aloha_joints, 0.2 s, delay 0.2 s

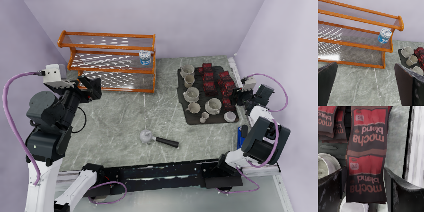R joints -32 89 46 3 -33 -24, 370 -440 101, 84 12 -53, 14 -99 -1, 57. L joints -14 51 79 -33 -5 -13, 276 245 443, 99 -15 -8, -13 -96 24, 88. Camera -100 17 957, 45 -3 -89, -7 -100 0
[-0.247, 0.892, 1.376, -0.571, -0.089, -0.235, 1.00, -0.560, 1.558, 0.804, 0.053, -0.578, -0.428, 0.65]

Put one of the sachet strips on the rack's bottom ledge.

[-0.247, 0.892, 1.376, -0.571, -0.089, -0.235, 1.00, -0.213, 1.229, 0.680, -0.026, -0.252, -0.158, 0.44]
